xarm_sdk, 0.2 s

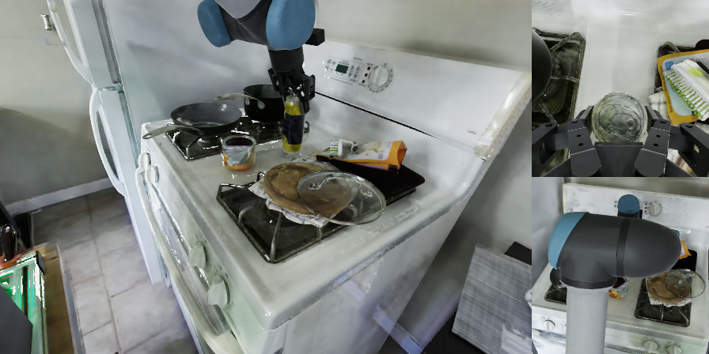R 698 159 147, 37 4 -93, 10 -99 0, 54. Camera 256 -346 350, 49 68 -54, 83 -55 5
arm.set_servo_cartesian([698.2, 158.8, 147.3, 179.9, -22.0, 6.0])
arm.set_gripper_position(536)

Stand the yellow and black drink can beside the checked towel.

arm.set_servo_cartesian([697.6, 159.6, 134.6, 179.9, -21.6, 6.0])
arm.set_gripper_position(135)
